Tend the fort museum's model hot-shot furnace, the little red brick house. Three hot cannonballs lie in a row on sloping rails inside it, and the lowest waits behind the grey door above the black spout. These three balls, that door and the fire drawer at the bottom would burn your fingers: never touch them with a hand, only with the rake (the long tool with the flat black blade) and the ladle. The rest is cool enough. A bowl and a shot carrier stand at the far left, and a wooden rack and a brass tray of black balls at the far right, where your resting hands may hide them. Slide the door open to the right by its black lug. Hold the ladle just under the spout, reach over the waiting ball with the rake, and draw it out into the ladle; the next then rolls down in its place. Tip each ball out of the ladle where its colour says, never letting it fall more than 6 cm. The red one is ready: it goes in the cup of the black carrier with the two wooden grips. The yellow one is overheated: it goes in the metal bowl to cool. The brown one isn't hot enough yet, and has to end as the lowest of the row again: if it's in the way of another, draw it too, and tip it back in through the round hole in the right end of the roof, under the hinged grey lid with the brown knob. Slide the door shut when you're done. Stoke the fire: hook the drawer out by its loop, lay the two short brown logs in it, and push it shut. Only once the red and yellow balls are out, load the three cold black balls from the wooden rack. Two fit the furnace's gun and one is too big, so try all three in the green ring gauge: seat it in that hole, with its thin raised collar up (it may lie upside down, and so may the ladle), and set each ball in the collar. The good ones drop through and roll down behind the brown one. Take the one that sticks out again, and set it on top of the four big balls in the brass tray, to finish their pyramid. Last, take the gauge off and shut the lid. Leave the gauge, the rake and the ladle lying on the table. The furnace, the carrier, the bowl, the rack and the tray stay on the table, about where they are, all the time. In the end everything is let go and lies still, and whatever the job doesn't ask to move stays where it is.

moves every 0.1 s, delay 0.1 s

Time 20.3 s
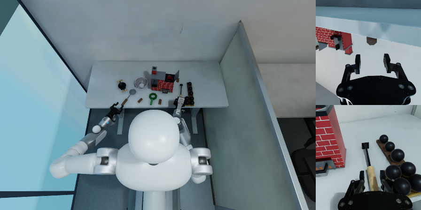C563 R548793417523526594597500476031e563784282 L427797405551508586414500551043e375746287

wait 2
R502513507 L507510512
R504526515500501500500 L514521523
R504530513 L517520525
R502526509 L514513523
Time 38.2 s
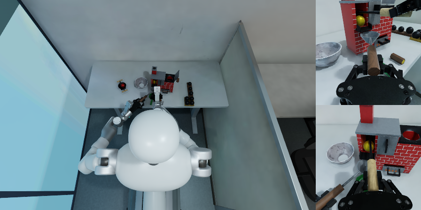C563 R498770416495538592600500505018e558778312 L474787413568492572573500431018e398771294

R496501471
R496500470
R497500481e496506483
R499501493e496504490
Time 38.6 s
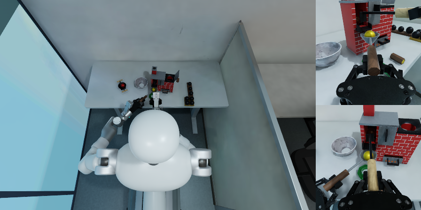C563 R497770406495538592600499505018e558780306 L474787413569492572573500431018e398771294

hold
hold
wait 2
R506498486504498500490 L480500499
R512496471507496501490 L460499498
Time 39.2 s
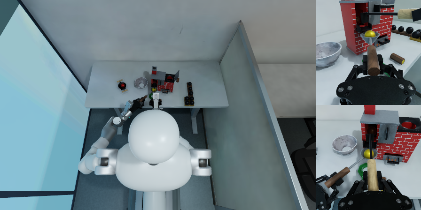C563 R498769403495536593600499506018e561781302 L472786412569491572572500431018e396770294

R528499474504496500490 L449500509502496508490
R541498485e536498469 L452497519504493514490
R546495499e529497475 L466493528506491518490
R541497505 L479492533507490520490
